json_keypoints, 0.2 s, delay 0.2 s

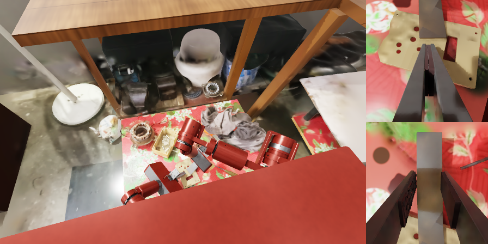R 377 -175 39, 17 -35 -92, -90 -43 0, 26. L 327 -69 23, 29 -61 -73, -90 -43 0, 0. Base. Head -14 57. Camera 110 -17 806, 52 -13 -84, -25 -97 0
{"right": {"points": [357.4, -133.1, 149.2, 398.0, -165.0, 38.5, 356.6, -184.8, 38.5]}, "left": {"points": [292.3, 4.8, 111.4, 318.3, -73.1, 23.4, 336.4, -64.5, 23.4]}, "base": [0.0, 0.0, 0.000], "head": [-0.247, 0.999]}

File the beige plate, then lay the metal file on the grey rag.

{"right": {"points": [359.1, -137.5, 148.4, 387.6, -174.6, 37.4, 369.5, -183.2, 37.4]}, "left": {"points": [292.4, 7.2, 108.9, 317.8, -69.8, 19.9, 335.8, -61.2, 19.9]}, "base": [-0.1, 0.0, 0.000], "head": [-0.246, 0.999]}
